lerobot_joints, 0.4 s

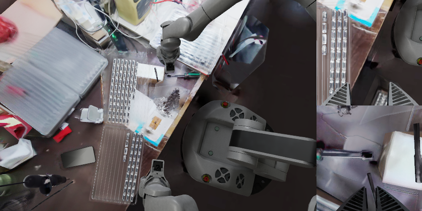R joints 49 -32 -134 -84 23 -21 52, 548 -245 37, 4 -11 -99, 94 35 0, 14. L joints -78 69 140 -121 -36 50 -50, 449 298 171, 7 -7 -99, -98 -19 -6, 59. Camera 448 220 1153, 7 -21 -97, -96 -29 0
{"right_j1.pos": 49.4, "right_j2.pos": -32.4, "right_j3.pos": -134.4, "right_j4.pos": -83.8, "right_j5.pos": 23.3, "right_j6.pos": -21.4, "right_j7.pos": 52.3, "right_grip.pos": 12, "left_j1.pos": -77.9, "left_j2.pos": 69.0, "left_j3.pos": 140.5, "left_j4.pos": -121.3, "left_j5.pos": -36.0, "left_j6.pos": 49.6, "left_j7.pos": -50.2, "left_grip.pos": 49}

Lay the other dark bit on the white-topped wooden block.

{"right_j1.pos": 48.8, "right_j2.pos": -32.0, "right_j3.pos": -134.3, "right_j4.pos": -82.9, "right_j5.pos": 23.0, "right_j6.pos": -21.1, "right_j7.pos": 52.1, "right_grip.pos": 13, "left_j1.pos": -77.9, "left_j2.pos": 69.0, "left_j3.pos": 140.5, "left_j4.pos": -121.3, "left_j5.pos": -36.0, "left_j6.pos": 49.6, "left_j7.pos": -50.2, "left_grip.pos": 50}
